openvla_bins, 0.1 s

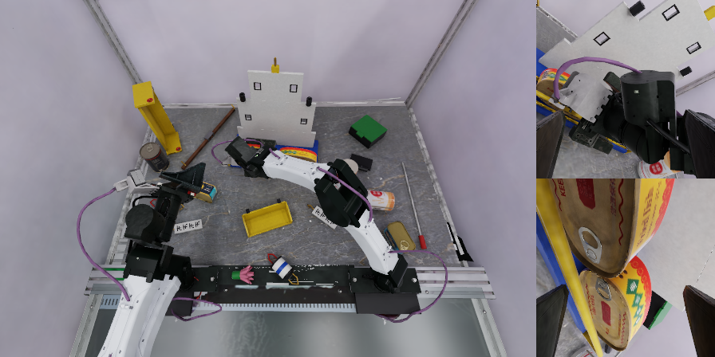R 15 -87 930, 13 -31 94, 5 -95 -32, 83. L -204 -20 692, 14 -90 41, 57 -27 -78, 84. Camera 857, -3 -49 -87

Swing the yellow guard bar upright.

128 123 130 130 127 130 255 128 128 128 128 128 128 255
